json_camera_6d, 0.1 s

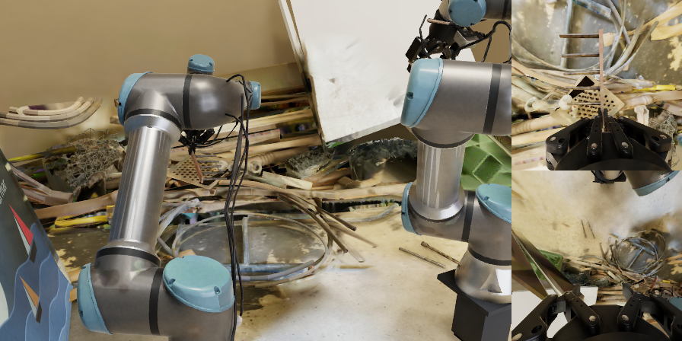R 434 -258 1530, -19 64 74, -91 17 -38, 87. L -202 -65 1869, -16 77 62, -95 5 -30, 6. Camera 938, 0 -92 -40
{"right": {"position": [0.434, -0.258, 1.530], "rotation": [0.371, 0.747, -0.552, -0.908, 0.167, -0.384], "gripper": 0.087}, "left": {"position": [-0.202, -0.065, 1.869], "rotation": [0.264, 0.637, -0.724, -0.952, 0.049, -0.304], "gripper": 0.006}}

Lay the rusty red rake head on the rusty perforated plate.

{"right": {"position": [0.434, -0.258, 1.530], "rotation": [0.371, 0.747, -0.552, -0.908, 0.167, -0.384], "gripper": 0.087}, "left": {"position": [-0.208, -0.065, 1.871], "rotation": [0.275, 0.634, -0.722, -0.948, 0.053, -0.315], "gripper": 0.000}}
